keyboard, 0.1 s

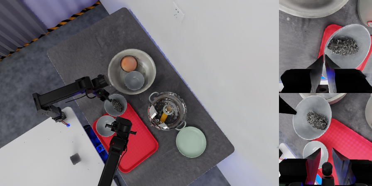R -120 1091 59, -13 87 48, 92 28 -26, 25. L -213 1118 216, 29 94 -16, 74 -33 -59, 4. Camera 1300, -1 98 22, 100 1 0

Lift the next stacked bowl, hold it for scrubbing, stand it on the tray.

R> d4 r1 w9 l1 L> a5 f4 s8 e2 x4
